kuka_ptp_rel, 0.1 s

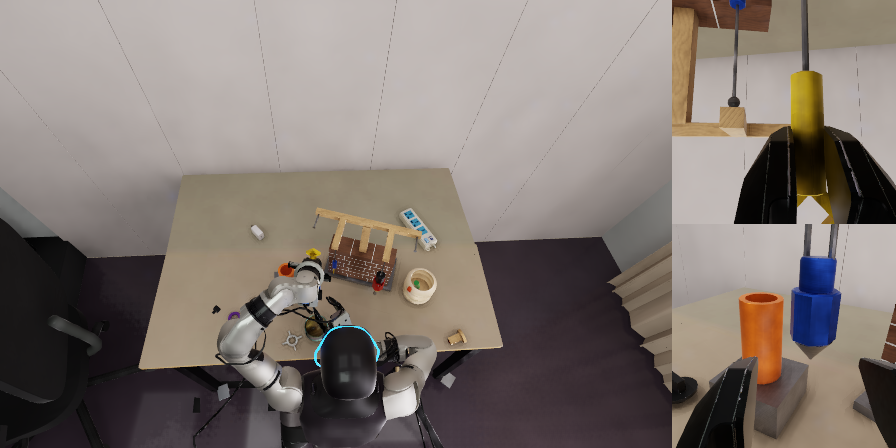R joints -54 -38 82 -35 47 -2 -61, 261 61 166, 81 59 0, 59 -81 0, 53. L joints -155 67 -101 2 2 -42 -66, 308 88 358, 76 -5 -65, 6 100 0, 16. Camera -128 33 1189, 56 0 -83, 4 -100 3

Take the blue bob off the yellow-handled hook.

R: PTP_REL {A1 -0.29, A2 0.00, A3 -0.31, A4 0.58, A5 0.46, A6 -0.25, A7 0.68}
R: GRIP(54.3)
L: PTP_REL {A1 0.07, A2 0.02, A3 0.03, A4 -0.07, A5 0.00, A6 0.07, A7 0.00}
L: GRIP(0.0)
